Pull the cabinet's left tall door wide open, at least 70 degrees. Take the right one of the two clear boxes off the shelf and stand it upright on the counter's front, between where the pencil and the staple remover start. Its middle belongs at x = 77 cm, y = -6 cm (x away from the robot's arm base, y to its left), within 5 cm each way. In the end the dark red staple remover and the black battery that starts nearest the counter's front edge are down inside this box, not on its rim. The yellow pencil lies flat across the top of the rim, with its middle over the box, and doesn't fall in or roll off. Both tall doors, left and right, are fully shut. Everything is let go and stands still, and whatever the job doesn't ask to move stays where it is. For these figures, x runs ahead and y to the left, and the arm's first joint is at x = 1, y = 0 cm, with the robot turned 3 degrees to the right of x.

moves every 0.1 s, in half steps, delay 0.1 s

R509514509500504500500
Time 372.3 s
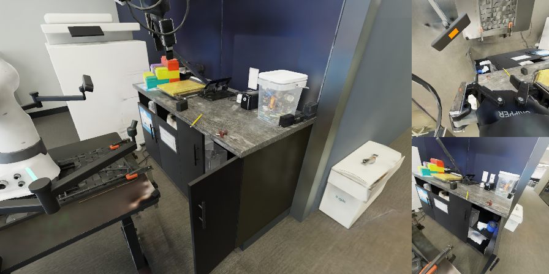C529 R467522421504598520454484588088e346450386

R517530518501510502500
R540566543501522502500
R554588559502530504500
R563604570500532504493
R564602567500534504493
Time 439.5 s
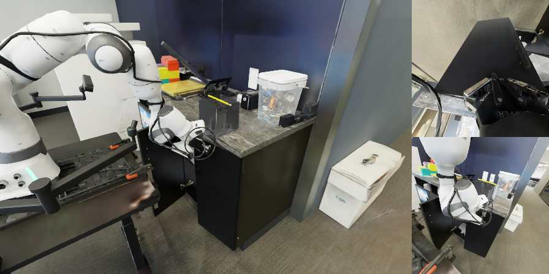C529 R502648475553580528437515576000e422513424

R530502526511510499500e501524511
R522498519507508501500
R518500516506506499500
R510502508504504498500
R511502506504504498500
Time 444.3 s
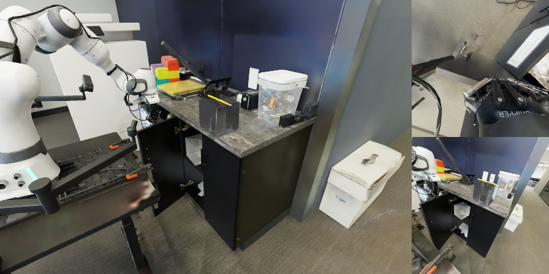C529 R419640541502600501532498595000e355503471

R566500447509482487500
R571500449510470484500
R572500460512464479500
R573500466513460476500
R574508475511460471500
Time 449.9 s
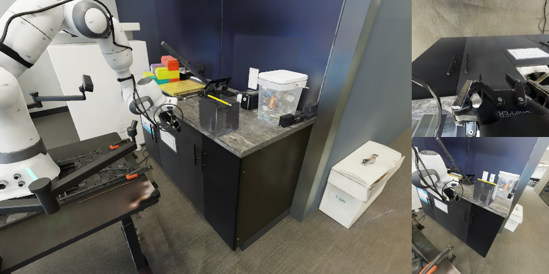C529 R454634522530589534440489580071e394493451

hold
hold
hold
hold
hold
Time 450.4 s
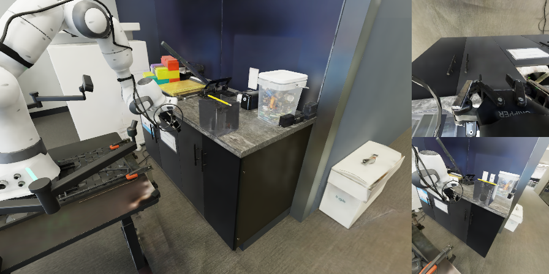C529 R454634522530589534440489580071e394493451

hold
hold
hold
hold
hold
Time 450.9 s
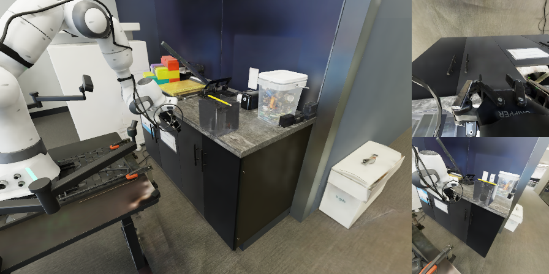C529 R454634522530589534440489580071e394493451

done
